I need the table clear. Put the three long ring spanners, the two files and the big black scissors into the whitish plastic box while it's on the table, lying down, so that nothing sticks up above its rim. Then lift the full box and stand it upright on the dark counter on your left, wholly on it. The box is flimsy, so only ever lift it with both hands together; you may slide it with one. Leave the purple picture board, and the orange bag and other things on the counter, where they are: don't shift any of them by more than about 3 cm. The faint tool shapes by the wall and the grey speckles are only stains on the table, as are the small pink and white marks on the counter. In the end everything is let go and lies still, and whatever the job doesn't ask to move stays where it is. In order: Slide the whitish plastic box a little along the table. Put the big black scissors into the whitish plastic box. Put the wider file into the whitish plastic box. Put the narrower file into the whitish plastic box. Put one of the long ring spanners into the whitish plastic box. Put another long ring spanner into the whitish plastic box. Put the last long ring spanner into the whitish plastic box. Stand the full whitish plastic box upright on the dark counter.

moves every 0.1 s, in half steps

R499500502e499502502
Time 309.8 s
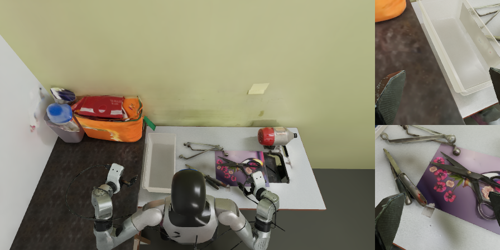C555 R572734331466560573592507538083e573726264 L436716332533560573592495462082e427708265

R496500507501498503500e501504504
R490502514505494504500e501510511
R483504522506490506500e501514517
R474504530510486507500e501520525
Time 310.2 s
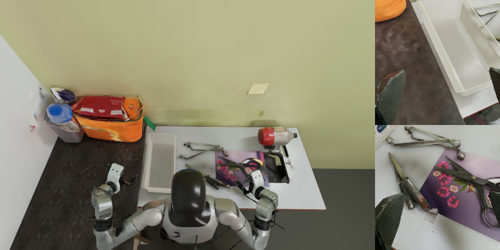C555 R570734334461556573590509542083e573727267 L436716332533560573592495462082e427708265

R470504537510482507500e501522532
R462504543512478508500e501524538
R452504548514474509500e500526546
R440502551516470509500e497528551
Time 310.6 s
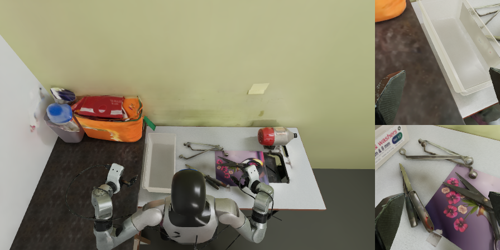C555 R564735340450548572585510552083e573731273 L436716332533560573592495462082e427708265

R431500554517466507500e494526559
R420496555517460505500e494524565
R408494553520456504500e493520571
R399490550520452502500e487518576
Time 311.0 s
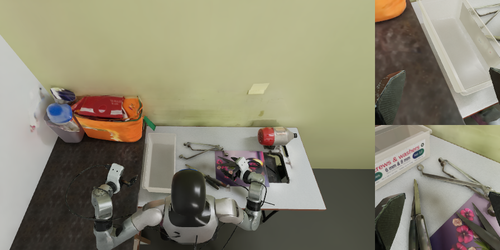C555 R549733352430536562568506573083e572736286 L436716332533560573592495462082e427708265

R388488545521450498500e486514579
R379484538523446494500e482506585
R370482527526442491500e478500585
R367480517529440486500e475494588
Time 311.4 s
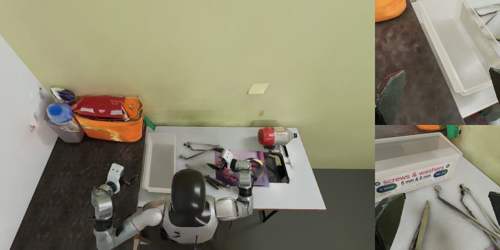C555 R528729359414530542541493591083e568737301 L436716332533560573592495462082e427708265

R364482506531438480500e471486587
R364484493533438475500e468476589
R367490482537438469500e465470586
R375496472538438466500e463462581
